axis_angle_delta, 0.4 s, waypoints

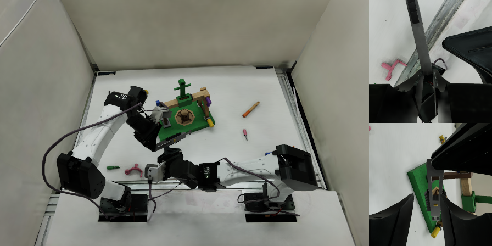R 151 117 188, 61 71 -36, 58 -9 81, 38. L 176 166 208, -11 -49 -86, -72 -56 41, 15. Camera -191 23 964, 53 2 -85, -1 -100 -3

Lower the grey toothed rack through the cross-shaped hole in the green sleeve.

right position: -0.1 0.1 0.2; rotation: 0.83 -0.46 0.30 0.5; gripper: 3.8
left position: -0.9 -0.3 -0.6; rotation: 0.34 0.94 -0.10 3.7; gripper: 0.0
